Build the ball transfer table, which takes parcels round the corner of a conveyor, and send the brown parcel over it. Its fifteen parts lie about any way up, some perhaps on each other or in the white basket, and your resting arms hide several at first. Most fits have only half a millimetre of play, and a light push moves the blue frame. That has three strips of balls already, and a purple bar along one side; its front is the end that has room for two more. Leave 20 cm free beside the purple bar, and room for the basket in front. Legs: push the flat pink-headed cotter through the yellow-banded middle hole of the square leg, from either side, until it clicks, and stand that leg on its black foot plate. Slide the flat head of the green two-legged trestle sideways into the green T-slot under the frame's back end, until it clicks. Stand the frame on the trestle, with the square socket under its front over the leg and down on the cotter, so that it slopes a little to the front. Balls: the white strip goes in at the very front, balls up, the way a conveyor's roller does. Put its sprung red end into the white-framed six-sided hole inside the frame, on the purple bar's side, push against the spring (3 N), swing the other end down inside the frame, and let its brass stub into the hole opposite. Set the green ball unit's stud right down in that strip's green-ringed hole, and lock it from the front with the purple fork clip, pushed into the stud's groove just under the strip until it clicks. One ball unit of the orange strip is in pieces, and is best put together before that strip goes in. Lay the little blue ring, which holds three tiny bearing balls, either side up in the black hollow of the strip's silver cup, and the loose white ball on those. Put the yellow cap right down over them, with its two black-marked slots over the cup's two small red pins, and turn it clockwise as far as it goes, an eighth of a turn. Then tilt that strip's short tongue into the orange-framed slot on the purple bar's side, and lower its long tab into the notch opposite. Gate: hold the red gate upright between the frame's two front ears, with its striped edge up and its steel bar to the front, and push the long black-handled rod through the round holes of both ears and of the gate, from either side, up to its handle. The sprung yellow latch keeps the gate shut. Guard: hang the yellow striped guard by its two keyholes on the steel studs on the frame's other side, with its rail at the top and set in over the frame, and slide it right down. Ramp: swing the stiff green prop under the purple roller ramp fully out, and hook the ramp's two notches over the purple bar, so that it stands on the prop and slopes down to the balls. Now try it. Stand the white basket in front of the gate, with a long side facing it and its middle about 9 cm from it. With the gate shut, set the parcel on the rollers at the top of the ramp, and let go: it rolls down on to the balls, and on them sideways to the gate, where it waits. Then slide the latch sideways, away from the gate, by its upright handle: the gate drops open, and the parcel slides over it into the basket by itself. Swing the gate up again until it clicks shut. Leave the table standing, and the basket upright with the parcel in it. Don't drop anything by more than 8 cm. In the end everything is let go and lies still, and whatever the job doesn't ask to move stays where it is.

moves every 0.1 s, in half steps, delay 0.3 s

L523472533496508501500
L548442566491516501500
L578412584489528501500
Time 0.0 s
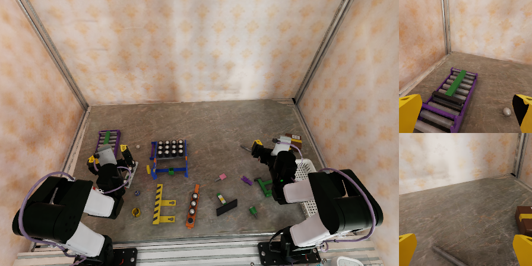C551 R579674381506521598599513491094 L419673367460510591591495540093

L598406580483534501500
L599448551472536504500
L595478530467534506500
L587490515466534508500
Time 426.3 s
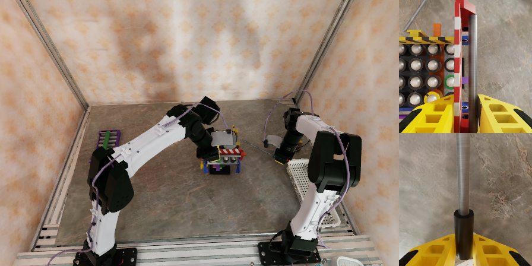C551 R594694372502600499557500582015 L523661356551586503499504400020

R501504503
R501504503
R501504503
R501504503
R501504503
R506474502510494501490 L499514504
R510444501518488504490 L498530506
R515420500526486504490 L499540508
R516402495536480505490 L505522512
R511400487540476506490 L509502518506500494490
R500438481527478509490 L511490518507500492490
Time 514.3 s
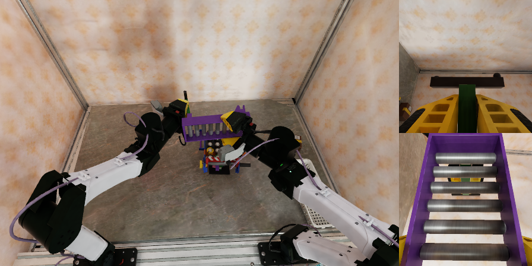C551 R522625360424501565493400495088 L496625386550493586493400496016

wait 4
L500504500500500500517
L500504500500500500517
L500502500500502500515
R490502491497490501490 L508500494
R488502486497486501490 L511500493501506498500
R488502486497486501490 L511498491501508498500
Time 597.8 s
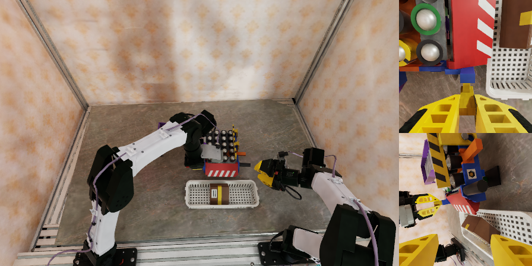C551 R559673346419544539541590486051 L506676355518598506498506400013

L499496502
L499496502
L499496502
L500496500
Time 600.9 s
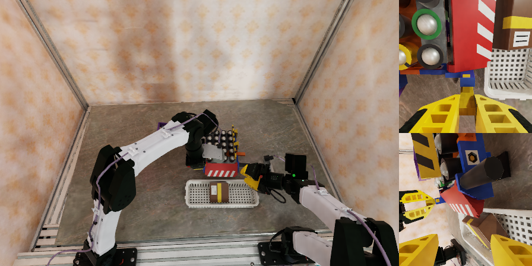C551 R547678345418543538541590484051 L506676354516598505499506400013

R501498509504502495500
R502498507
R501498504
R501496504
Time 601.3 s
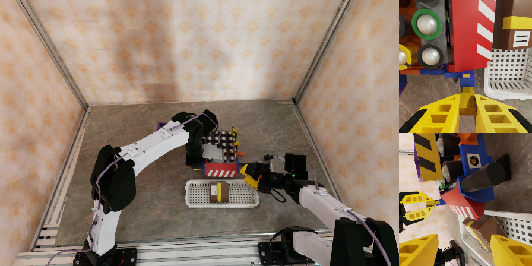C551 R547678346419543539541590486051 L507676354516598505499506400013

R499494504
R499494504
R499494504
R501494504
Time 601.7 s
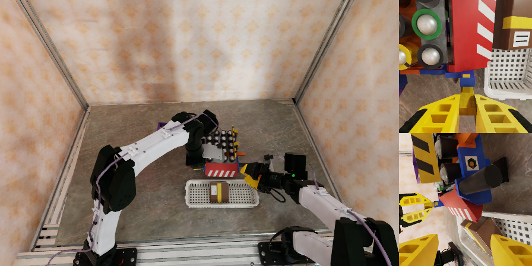C551 R547679347420545540543589485051 L507676354516598505499506400013

R501494504
R501494504
R501494503
R499496502
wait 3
R492504504
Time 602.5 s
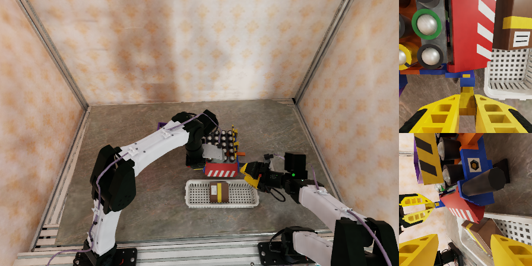C551 R547678347420544540543589486051 L507676354516598505499506400013

R486508506
R481512508
R487516506
R491522508
R492526506496504501500
R489530503
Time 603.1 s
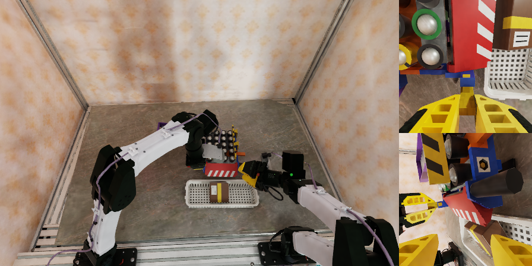C551 R545677348419543540542590489051 L507676354516598505499506400013

R489532501
R492534498494502500500
R497532495492502499500
R501530492492502499500
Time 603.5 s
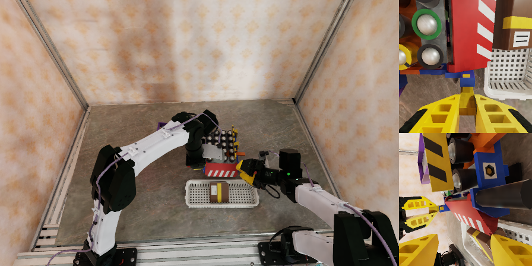C551 R543677350419542541542590490051 L507676354516598505499506400013

R502528488492502498500
R500530487492502498500
R500530487492502498500
R502526488492502499500
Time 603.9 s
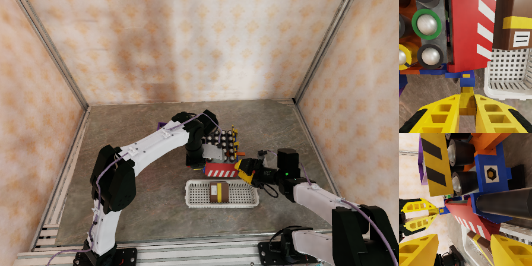C551 R542678351419541541541591490051 L507676354516598505499506400013

R502516494
R501506498
hold
R495504503
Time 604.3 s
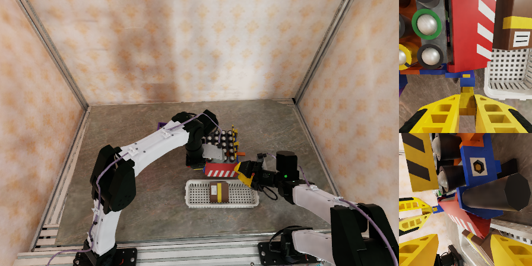C551 R542681349419543540542590486051 L507676354516598505499506400013

R491506503
R486508506
R485506508
R484506510
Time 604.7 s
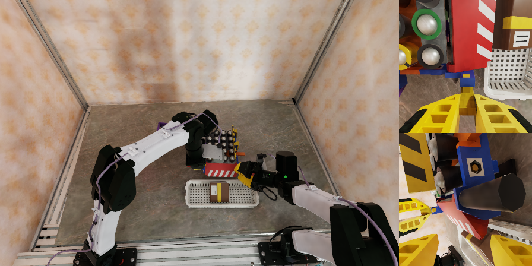C551 R542681350419543540541590486051 L507676354516598505499506400013

R486506510
R491502508
R496500507
R499498504
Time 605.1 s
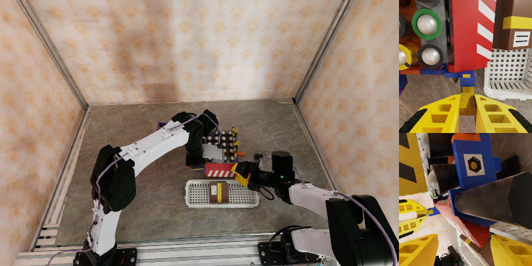C551 R539683350419544539542590486051 L507676354516598505499506400013

hold
hold
hold
R497488497489498501500
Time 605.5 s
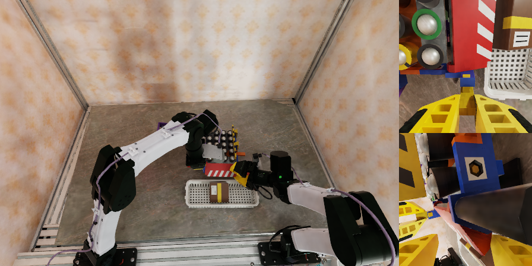C551 R539683351419543540541590486051 L507676354516598505499506400013

R495478494477498501500
R493466496464498501500
R492452499460498502500
R492452498455498502500
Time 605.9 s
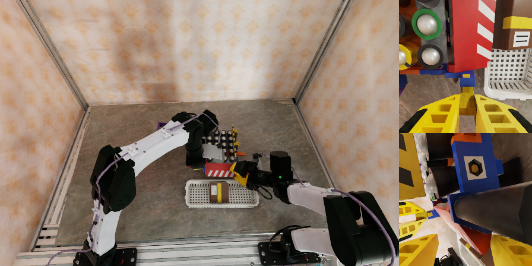C551 R539684351419544539542590484051 L507676354516598505499506400013

R494450498455498504500
R492446504456498505500
R491446510458496508500
R489444515460496508500
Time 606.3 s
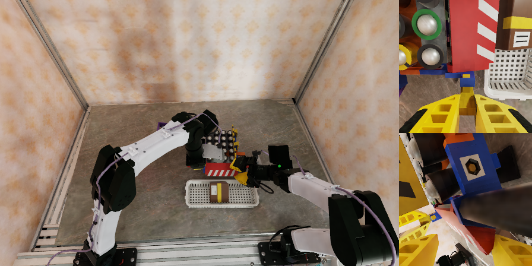C551 R538681352421553531542584465051 L507676355516598505499506400013

R490442520463496511500
R488440524467496512500
R486436529470496514500
R486438525482496515500
